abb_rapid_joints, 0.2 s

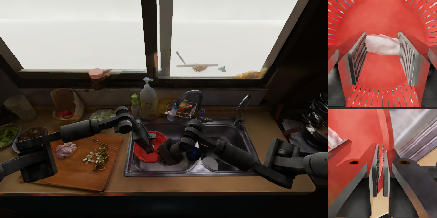R joints -63 101 49 -91 13 79 112, 410 12 284, 29 28 -91, -69 -61 -40, 3. L joints 39 96 -37 -73 -44 73 8, 470 55 280, 10 -29 -95, -98 -19 -4, 31. Torso joints 257. Base. Camera 61 -3 1009, 68 0 -73, 0 -100 1
T_ROB_R: MoveAbsJ [-62.6,101.1,48.6,-91.1,12.8,79.0,112.2], vmax, fine, tool0;
T_ROB_R: g_MoveTo 3.0;
T_ROB_L: MoveAbsJ [39.2,95.9,-36.8,-73.3,-44.1,72.8,8.3], vmax, fine, tool0;
T_ROB_L: g_MoveTo 31.5;
Set_torso [257.0];
Set_base [0.0,0.0,0.0];

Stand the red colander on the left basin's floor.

T_ROB_R: MoveAbsJ [-61.6,100.5,47.6,-90.8,13.3,78.8,113.1], vmax, fine, tool0;
T_ROB_R: g_MoveTo 0.0;
T_ROB_L: MoveAbsJ [39.2,95.9,-36.6,-72.9,-44.1,72.3,8.3], vmax, fine, tool0;
T_ROB_L: g_MoveTo 25.2;
